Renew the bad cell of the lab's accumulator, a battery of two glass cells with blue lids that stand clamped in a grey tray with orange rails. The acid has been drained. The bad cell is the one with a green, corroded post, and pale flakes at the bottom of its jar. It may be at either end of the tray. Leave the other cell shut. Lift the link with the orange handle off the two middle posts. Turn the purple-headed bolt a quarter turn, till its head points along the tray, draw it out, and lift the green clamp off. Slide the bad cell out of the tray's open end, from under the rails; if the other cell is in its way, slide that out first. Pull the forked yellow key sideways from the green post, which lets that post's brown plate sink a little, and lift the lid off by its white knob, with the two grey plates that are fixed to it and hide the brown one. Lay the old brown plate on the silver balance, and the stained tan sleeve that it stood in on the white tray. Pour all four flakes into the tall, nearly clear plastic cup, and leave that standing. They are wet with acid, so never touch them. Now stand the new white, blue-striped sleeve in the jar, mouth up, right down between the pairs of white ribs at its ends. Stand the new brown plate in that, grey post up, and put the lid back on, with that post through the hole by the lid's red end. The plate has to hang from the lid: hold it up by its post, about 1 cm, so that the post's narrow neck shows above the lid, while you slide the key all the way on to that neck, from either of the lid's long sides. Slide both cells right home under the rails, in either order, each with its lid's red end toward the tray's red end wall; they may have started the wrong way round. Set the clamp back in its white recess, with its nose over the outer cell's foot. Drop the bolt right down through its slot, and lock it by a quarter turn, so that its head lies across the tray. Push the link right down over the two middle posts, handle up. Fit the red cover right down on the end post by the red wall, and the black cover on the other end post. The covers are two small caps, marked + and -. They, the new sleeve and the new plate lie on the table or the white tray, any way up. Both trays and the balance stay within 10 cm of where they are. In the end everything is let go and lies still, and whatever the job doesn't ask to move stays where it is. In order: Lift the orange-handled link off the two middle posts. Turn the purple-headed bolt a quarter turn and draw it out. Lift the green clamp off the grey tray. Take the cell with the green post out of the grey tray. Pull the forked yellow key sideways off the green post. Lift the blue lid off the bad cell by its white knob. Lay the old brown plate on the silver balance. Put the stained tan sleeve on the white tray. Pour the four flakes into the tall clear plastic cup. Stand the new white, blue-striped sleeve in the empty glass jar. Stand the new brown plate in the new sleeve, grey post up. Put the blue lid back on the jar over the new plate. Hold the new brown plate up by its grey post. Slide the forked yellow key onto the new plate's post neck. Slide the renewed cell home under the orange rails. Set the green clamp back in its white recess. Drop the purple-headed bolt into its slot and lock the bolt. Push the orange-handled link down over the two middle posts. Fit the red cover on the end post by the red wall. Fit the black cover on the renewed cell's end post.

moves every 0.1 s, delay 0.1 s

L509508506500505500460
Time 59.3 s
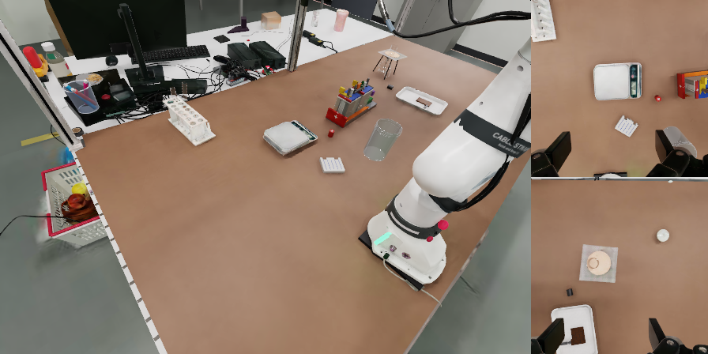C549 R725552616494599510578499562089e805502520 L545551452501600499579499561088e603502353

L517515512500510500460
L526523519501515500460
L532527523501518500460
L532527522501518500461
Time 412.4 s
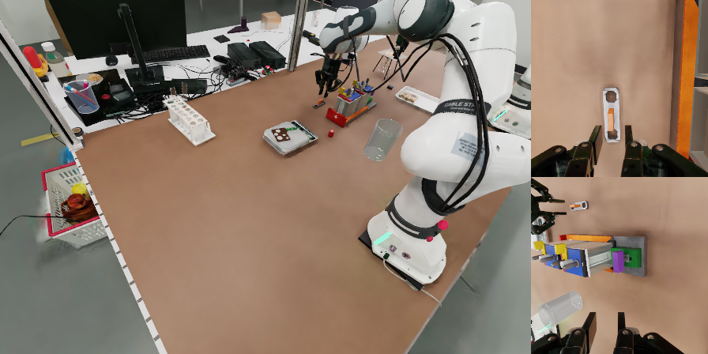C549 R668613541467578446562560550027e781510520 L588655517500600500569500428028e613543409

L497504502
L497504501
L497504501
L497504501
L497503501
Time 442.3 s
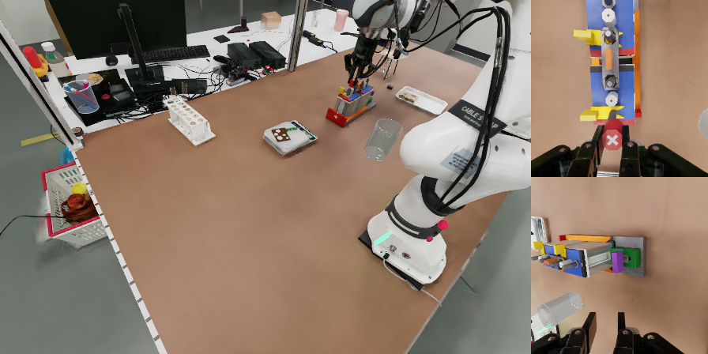C549 R668614541467578446562560550027e780510520 L605623487500600501568501427022e616510377

L500501502
L499503503
L499504504
L499505504
L500504504
L500503503
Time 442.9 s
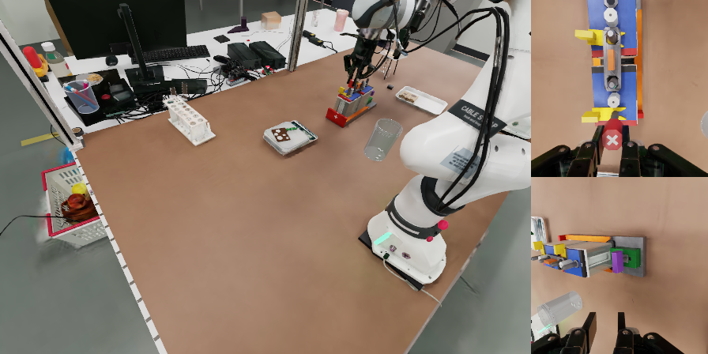C549 R668614541467578446562560550027e780510520 L605624488499600501568501427022e616511378

L501501502
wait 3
L501501500
L501502500
L501504500
L501506500
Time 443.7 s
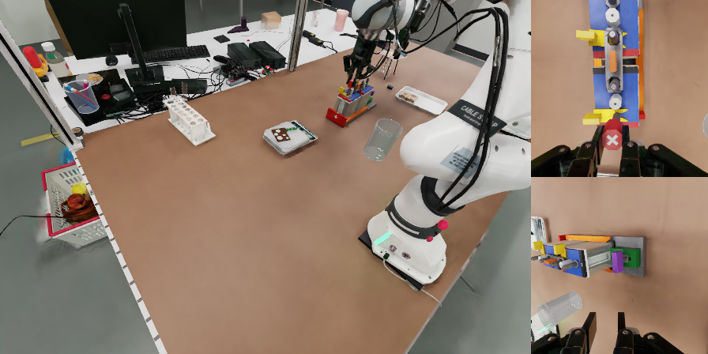C549 R668614541467578446562560550027e780510520 L605625489499600501568502427022e616511379

L502507500
L502508500500499499490
L502509500
L502510500
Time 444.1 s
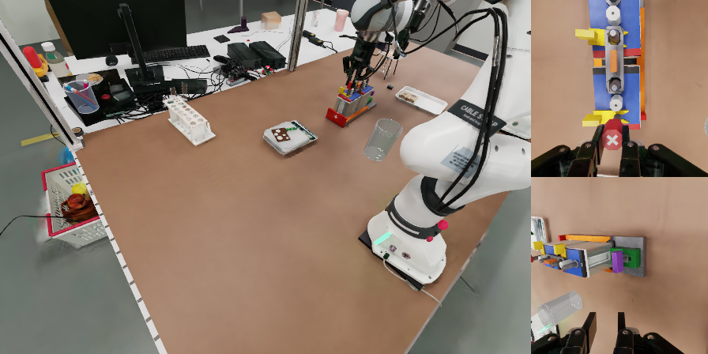C549 R668614541467578446562560550027e780510520 L605627489499600501568502427022e617512380

L502508500
L502510500
L501511501
L501510501
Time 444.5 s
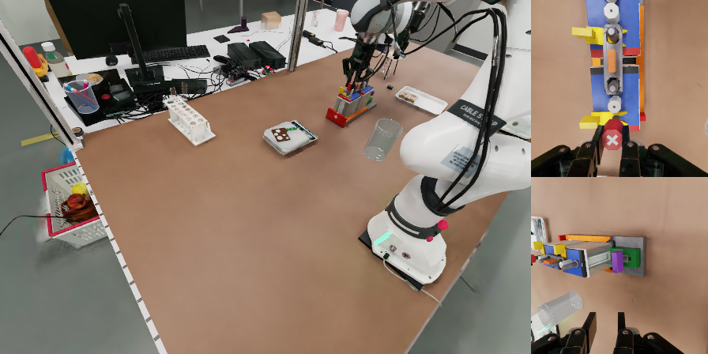C549 R668614541467578446562560550027e780510520 L605628489498600500568501427022e617512381

L501510501
L501510500
L501508500
L501509499501499497490
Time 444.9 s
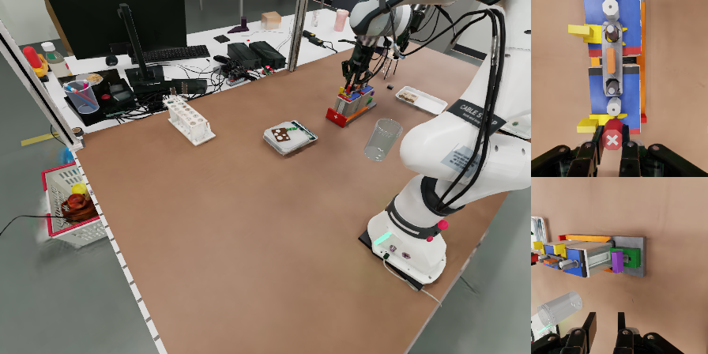C549 R668614541467578446562560550027e780510520 L605630489498600500568501427022e617513382

L502509499501499497490
L501507499501499497490
L501505499
L501504499
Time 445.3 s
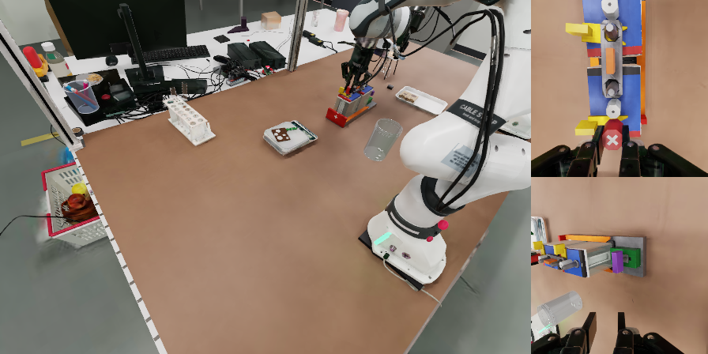C549 R668614541467578446562560550027e780510520 L605632489498600500568501427022e617513382

L501504499
L501504499
L501504499
L501504499
L501504499
L500500500500500500490
hold
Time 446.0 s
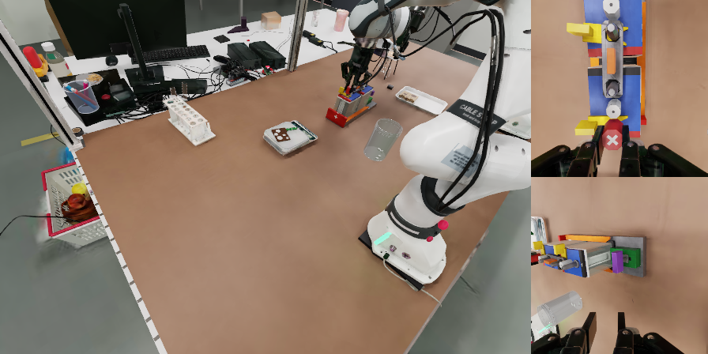C549 R668614541467578446562560550027e780510520 L605632489499600500569501427022e617513382

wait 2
L500499500500500500514
L500499500500500500507
R506507504505501501515 L500498500500500500508
R512514509510501501515 L500497500
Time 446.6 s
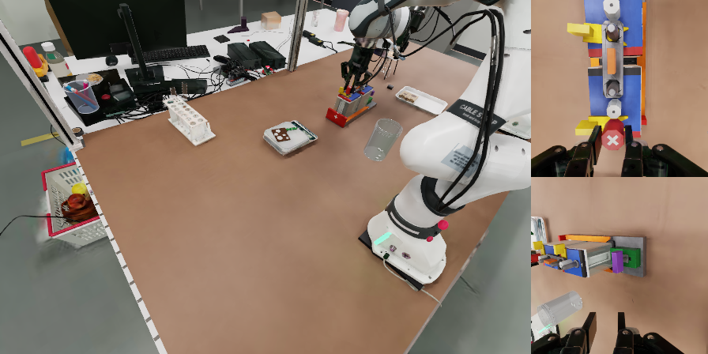C549 R668614542467578447562560550029e781510520 L605632489499600500569501427029e617513382

R521524515516501501512 L500497500
R529529516519500501500 L500497500
R527523509516500502500 L500497500
R530523509517499503500 L500490500
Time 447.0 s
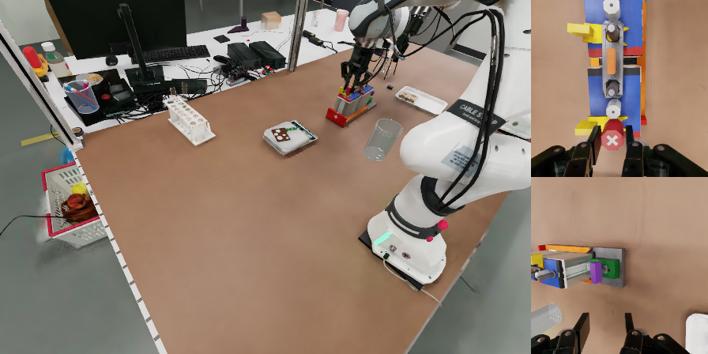C549 R672621548468585459564552556042e782509519 L605632489499600500569501427030e617513382

R532525512519499503500 L500484500
R530522511517498502500 L500482499
R533524512519498502500 L500475495
R534526515520498502500 L499467493499501500500
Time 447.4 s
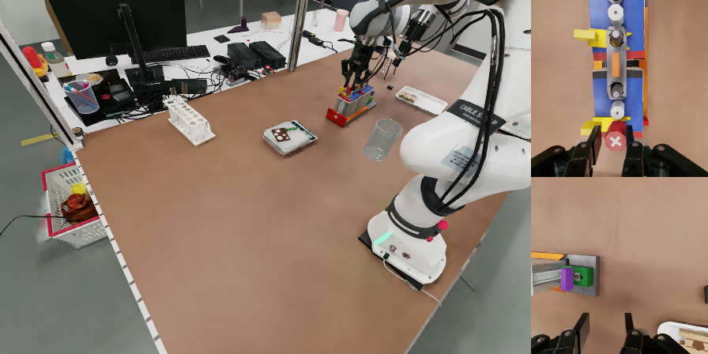C549 R679629553467591476564541565042e786507516 L605629490499600501569501427030e617513381

R532522513518498502500 L499468492
R534524513518498501500 L498464487500503499500
R535525516520498501500 L499462482500506498500
R532522514518498501500 L499468480500507497500
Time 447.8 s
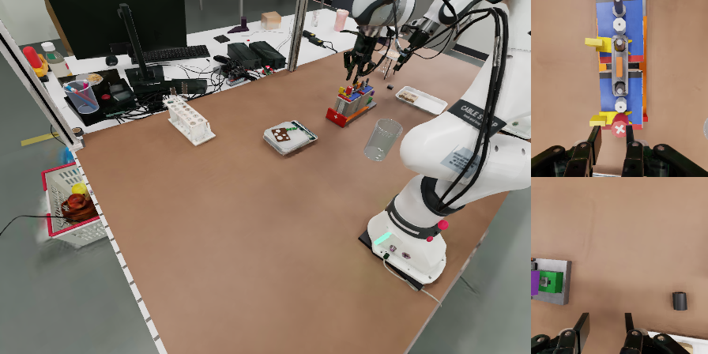C549 R685636557467594491564530571042e787506515 L605621491500600503568502427030e616511378

R534524514519498500500 L498468474501510496500
R534525517520499500500 L498469468502513495500
R530522515517500500500 L499474467502512495500
R526525514515500500500 L501477467502512494500
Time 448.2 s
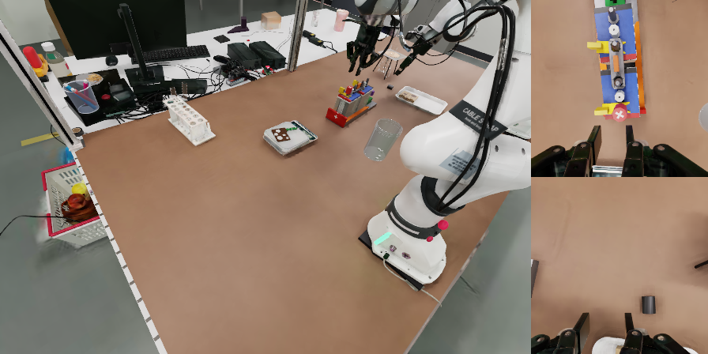C549 R694644563467594510563514576042e786507514 L604611488502600507562504421030e614507371

R520526514513500500500 L503481469502511494500
R516526514512500500500 L505485473501510494500
R513524512510500499500 L506489476501508495500
R510521510508500499500 L506493480500506496500
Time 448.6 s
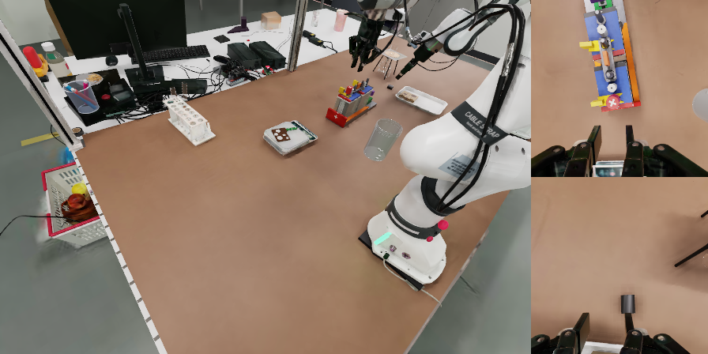C549 R698651566467592520564506577042e782508514 L603605484506599509556504417030e612504364

R507518510506500499500 L506497483500505496500
R505514508505500500500 L505499486499504497500
R503513507504500500500 L505500488499503497500
R503512508503500500500 L504500489499503497500
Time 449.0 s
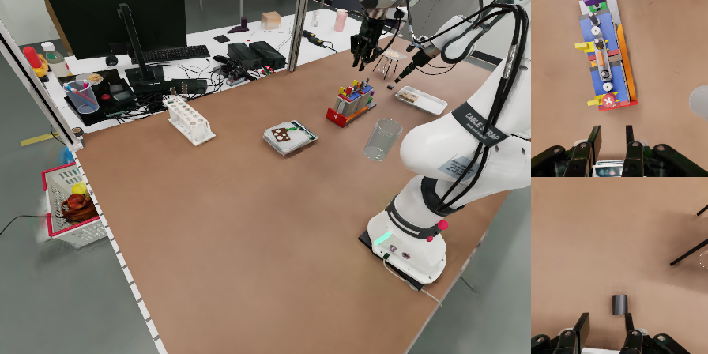C549 R699655567468592524564503577042e777511515 L603604482507599509554504416030e612504362

R503512509503500500500 L504500489499503497500
R502511510503500500500 L504500489499502497500
R501508509503500500500 L504500489499502497500
R500506508503499500500 L504500489499502497500
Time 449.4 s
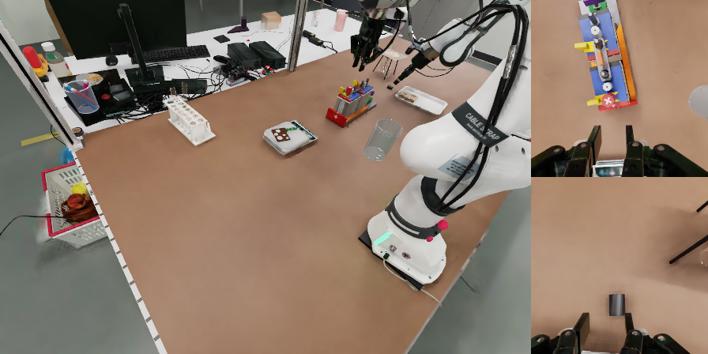C549 R700658568468591525564502577042e775512516 L603605482507599509554504416030e612504362

R500504506 L504500489499502497500
R501503506 L504500489499502497500
R501502506 L504499490499502497500
R502502506 L504499490499502498500
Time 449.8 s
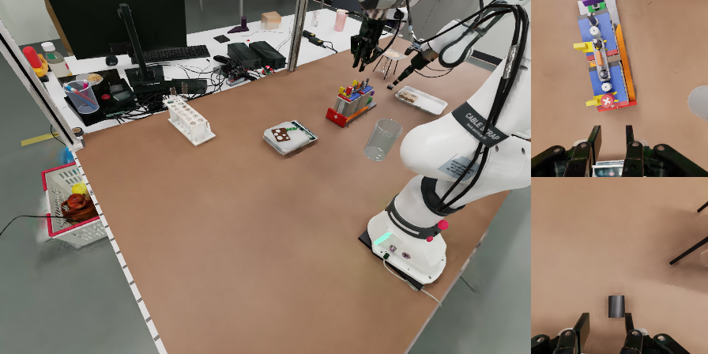C549 R699658568468591525564502577042e775513516 L604605481508599509554504416030e612503362

R502502506 L503498492
R502502506 L503498494
R502502506 L503499495
R502502506 L502499495
